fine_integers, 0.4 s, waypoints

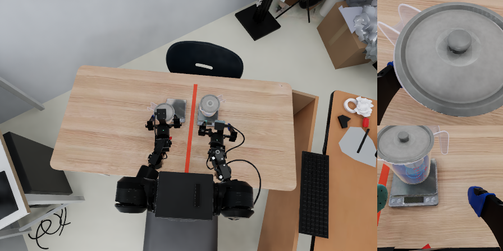R 337 -133 122, 86 -8 -50, -9 -100 0, 94. L 376 121 88, 86 8 -51, 10 -99 1, 86. Camera -7 -4 1182, 30 0 -96, 5 -100 1
33655,-13336,12189,26782,-1249,15494,9413,37597,12150,8822,-26850,-1412,-15402,8558

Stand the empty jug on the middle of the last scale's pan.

33655,-13326,12185,26783,-1242,15495,9480,41253,9777,8933,-27030,-661,-15554,6544
